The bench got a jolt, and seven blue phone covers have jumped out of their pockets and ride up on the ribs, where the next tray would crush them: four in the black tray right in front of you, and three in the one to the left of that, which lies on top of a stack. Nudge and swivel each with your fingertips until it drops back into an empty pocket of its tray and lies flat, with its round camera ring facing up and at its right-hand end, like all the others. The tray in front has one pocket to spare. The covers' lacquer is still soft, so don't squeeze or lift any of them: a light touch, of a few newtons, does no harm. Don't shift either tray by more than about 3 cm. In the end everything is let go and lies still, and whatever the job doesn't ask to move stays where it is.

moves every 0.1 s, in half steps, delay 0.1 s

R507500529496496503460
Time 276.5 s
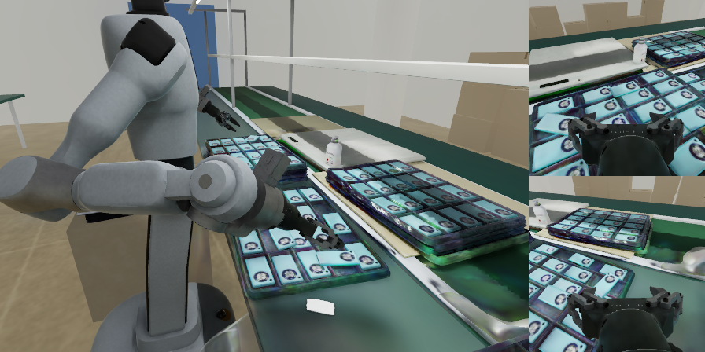C523 R533594383564559549562499421103e400562370 L470591608581558493491502400102e351564547

R513500559491492505460
R513496557492492503460
R513496557492492503460
R514502565491492505460
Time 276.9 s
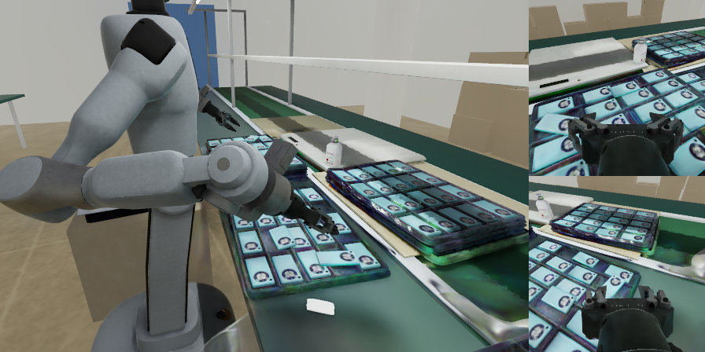C523 R535595391560564548564497423056e403562367 L470591608581558493491502400102e351564547

R516496578490488504460e534484460
R516498576489488506466e542480455
R514504575487488508480
R516500578489486506494
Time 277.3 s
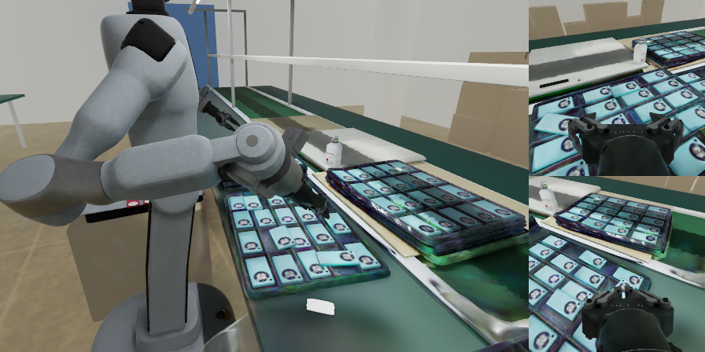C523 R539594405555569547568495427003e410557359 L470591608581558493491502400102e351564547

R497512547489488508500
R497514547489488508500e576394430
R507512560487490508500e613378430
R507514574483484509500
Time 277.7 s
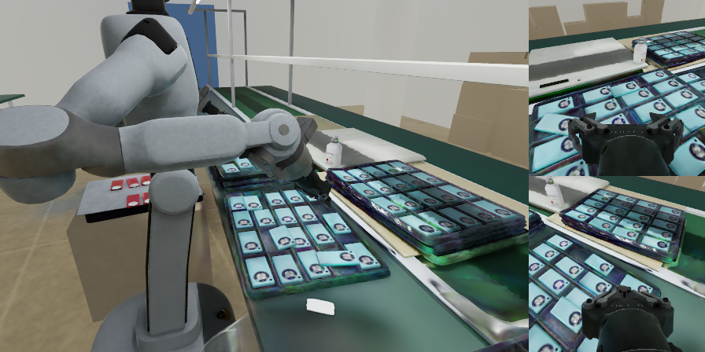C523 R542595417550574545572493431000e425535341 L470591608581558493491502400102e351564547

R500512551489488508500
R505510548489490506500e605424486
R511512559487490508500e641396496
R511516569483484509500
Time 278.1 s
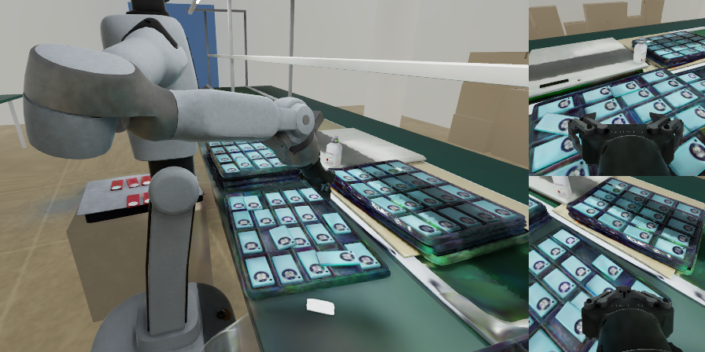C523 R544596429543580543577492437000e448517335 L470591608581558493491502400102e351564547

R508512541487488506500
R510514541485488506500
R514518554485488508500
R516520566481484509500
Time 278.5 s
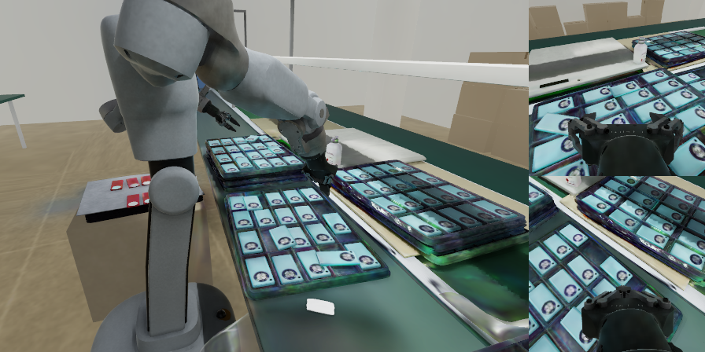C523 R546599440535586538583492444000e476496342 L470591608581558493491502400102e351564547

R511516543487490506500e600418584
R513518545486488504500e592424597
R513528547481486509500
R519528560479482509500
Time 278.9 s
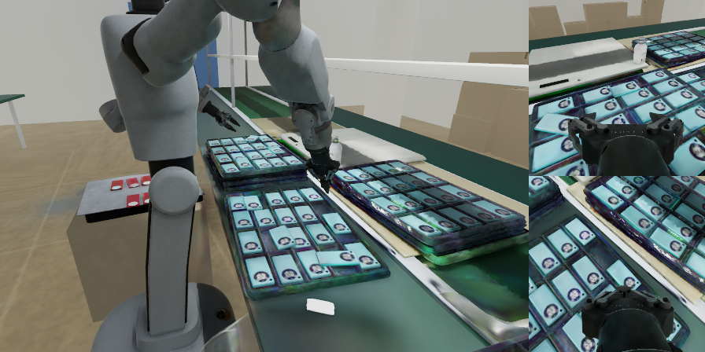C523 R548602451526591532587491452000e499479361 L470591608581558493491502400102e351564547

R517536560479482511500e586462638
R517542560479482511500e578464652
R517538544481484507500
R514546536479484509500
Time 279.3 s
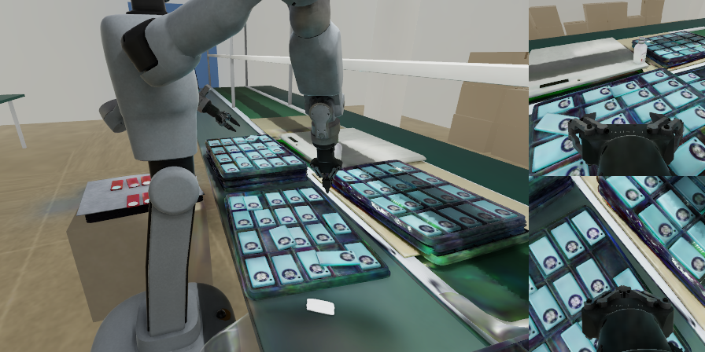C523 R550609463516596521593493465000e515472388 L470591608581558493491502400102e351564547

R512552537479484511500e541502633
R514546538483486509500e529500633
R512526514488492504500
R509524505492494503500
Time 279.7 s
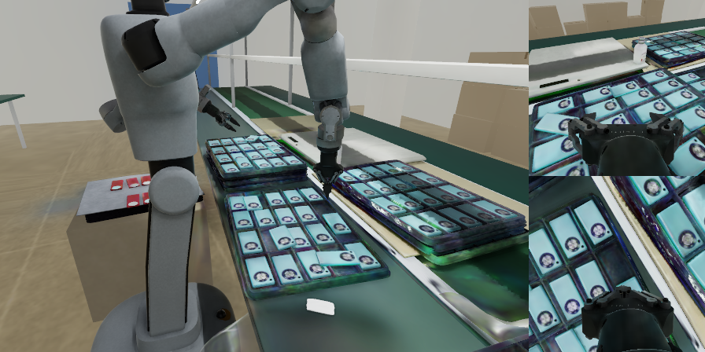C523 R552618470507599511597496475000e522473410 L470591608581558493491502400102e351564547

R505530503491494505500e506506564
R501530508491492505500e505506572
R505524505492492503500
R505520503494496503500
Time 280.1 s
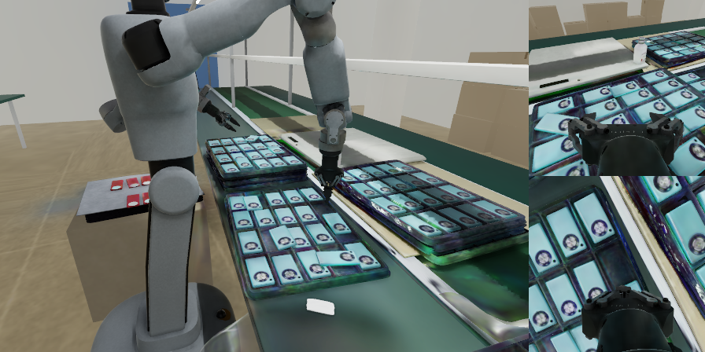C523 R552622471503600506598498480000e524474421 L470591608581558493491502400102e351564547

R502518502494498501500
R502514502494496501500
R500512502496496503500
R503512504496498503500
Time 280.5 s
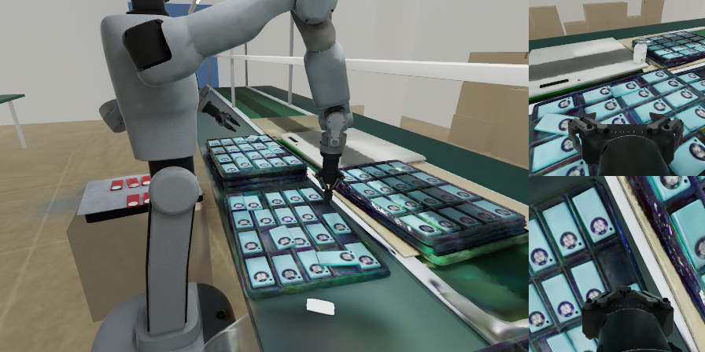C523 R553625472502600502599499483000e524477426 L470591608581558493491502400102e351564547

R502514502496498503500e500508526
R500512502e500506524
R500506498
hold
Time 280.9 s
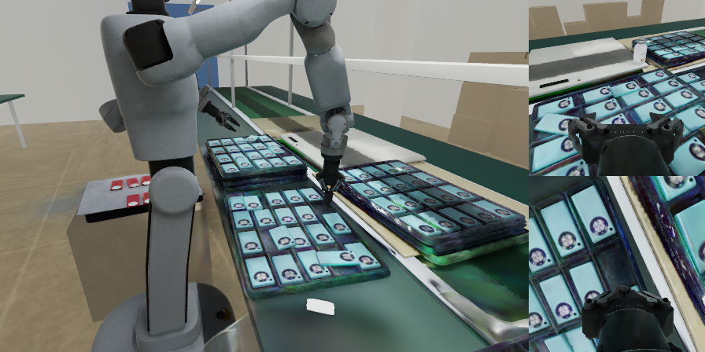C523 R553627473501600501599500484000e525478429 L470591608581558493491502400102e351564547

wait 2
R498514500
R498524500
R500524498
R502516498
